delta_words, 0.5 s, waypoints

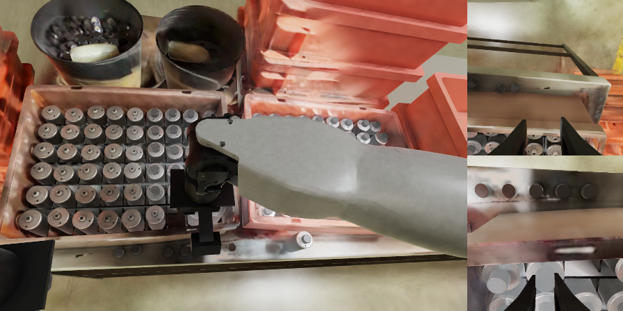R 33 506 138, 0 100 -7, -100 0 -9, 16. L -173 416 1, 2 100 -5, -99 1 -13, 29. Camera 602, 18 88 44, 98 -20 0

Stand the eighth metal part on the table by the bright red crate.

R up 22 near 1 close 16 L right 0 open 1
